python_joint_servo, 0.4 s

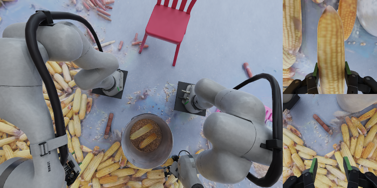R joints 49 -11 -46 -117 -2 95 -132, 452 -314 460, -24 9 -97, 65 75 -9, 58. L joints -20 24 9 -140 -28 158 82, 442 254 100, -8 -10 -99, -90 -41 12, 52. Camera 212 -40 1145, -20 -4 -98, -21 98 0
right.servo_j([0.856, -0.199, -0.811, -2.039, -0.037, 1.662, -2.299])
right.gripper.move(0.058)
left.servo_j([-0.354, 0.420, 0.164, -2.446, -0.492, 2.761, 1.438])
left.gripper.move(0.052)

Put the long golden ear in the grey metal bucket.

right.servo_j([0.856, -0.199, -0.811, -2.039, -0.037, 1.662, -2.298])
left.servo_j([-0.397, 0.264, 0.232, -2.499, -0.433, 2.688, 1.285])
left.gripper.move(0.012)
